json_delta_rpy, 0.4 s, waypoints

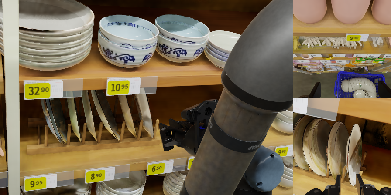R 504 -380 158, 91 15 -39, 23 -96 16, 27. L 374 365 419, 46 -2 -89, 2 -100 3, 88. Camera -138 13 707, 75 -37 -54, -34 -93 17

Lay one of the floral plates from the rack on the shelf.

{"right": {"position": {"x": 44.1, "y": -1.4, "z": -32.2}, "rotation": {"roll": -1.0, "pitch": -7.3, "yaw": 2.9}}}
